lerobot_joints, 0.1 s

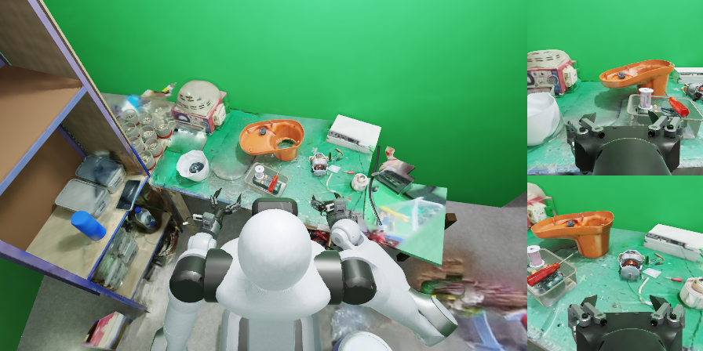R joints -84 40 20 136 59 -34 36, 426 -225 133, 82 8 -57, 12 -99 4, 90. L joints 94 -73 -31 -124 -13 15 7, 443 172 127, 92 -29 -26, -30 -96 2, 90. Camera -199 14 1310, 52 1 -85, 1 -100 -1
{"right_j1.pos": -83.8, "right_j2.pos": 39.8, "right_j3.pos": 19.6, "right_j4.pos": 136.4, "right_j5.pos": 58.7, "right_j6.pos": -34.0, "right_j7.pos": 35.9, "right_grip.pos": 100, "left_j1.pos": 93.6, "left_j2.pos": -72.9, "left_j3.pos": -31.3, "left_j4.pos": -124.2, "left_j5.pos": -13.0, "left_j6.pos": 15.4, "left_j7.pos": 6.6, "left_grip.pos": 100}

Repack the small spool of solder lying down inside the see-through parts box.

{"right_j1.pos": -83.8, "right_j2.pos": 39.8, "right_j3.pos": 19.6, "right_j4.pos": 136.4, "right_j5.pos": 58.7, "right_j6.pos": -34.0, "right_j7.pos": 35.9, "right_grip.pos": 100, "left_j1.pos": 87.4, "left_j2.pos": -68.3, "left_j3.pos": -29.3, "left_j4.pos": -119.6, "left_j5.pos": -14.9, "left_j6.pos": 16.3, "left_j7.pos": 11.0, "left_grip.pos": 69}
